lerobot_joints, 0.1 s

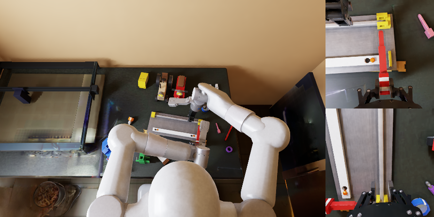R joints 91 20 -117 -63 46 41 54, 502 -99 65, -2 12 -99, 99 -15 -4, 24. L joints -73 -6 108 -91 -134 -8 76, 351 -135 50, 47 -9 -88, -18 -98 0, 18. Camera 36 52 1191, 42 0 -91, 0 -100 0
{"right_j1.pos": 90.5, "right_j2.pos": 19.7, "right_j3.pos": -116.6, "right_j4.pos": -63.5, "right_j5.pos": 46.4, "right_j6.pos": 40.6, "right_j7.pos": 53.5, "right_grip.pos": 34, "left_j1.pos": -73.2, "left_j2.pos": -6.2, "left_j3.pos": 108.2, "left_j4.pos": -91.0, "left_j5.pos": -134.4, "left_j6.pos": -8.2, "left_j7.pos": 76.2, "left_grip.pos": 25}

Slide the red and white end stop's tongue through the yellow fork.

{"right_j1.pos": 90.7, "right_j2.pos": 19.2, "right_j3.pos": -117.0, "right_j4.pos": -63.4, "right_j5.pos": 46.1, "right_j6.pos": 41.3, "right_j7.pos": 53.5, "right_grip.pos": 34, "left_j1.pos": -72.6, "left_j2.pos": -6.9, "left_j3.pos": 108.4, "left_j4.pos": -88.8, "left_j5.pos": -134.2, "left_j6.pos": -7.4, "left_j7.pos": 75.0, "left_grip.pos": 0}
